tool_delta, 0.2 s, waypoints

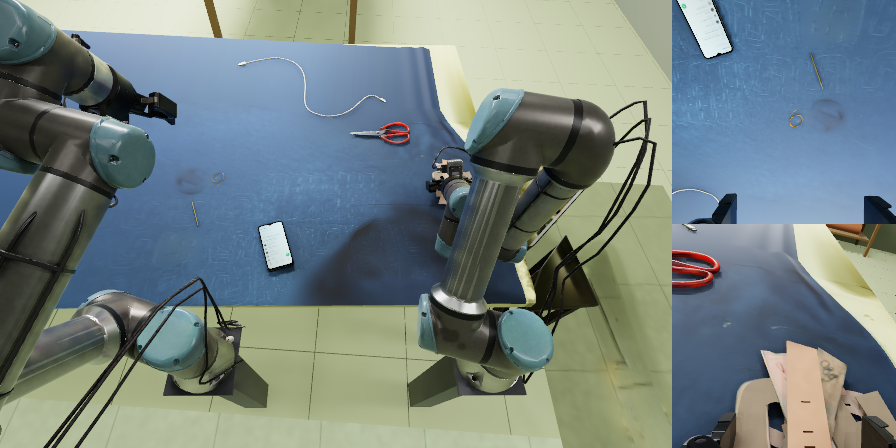R 385 905 741, 17 63 76, 98 -20 -5, 87. L -366 495 554, 2 87 50, -100 2 0, 88. Camera 921, 1 85 53, 100 -1 0

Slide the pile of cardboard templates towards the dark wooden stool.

R497521503498499501501
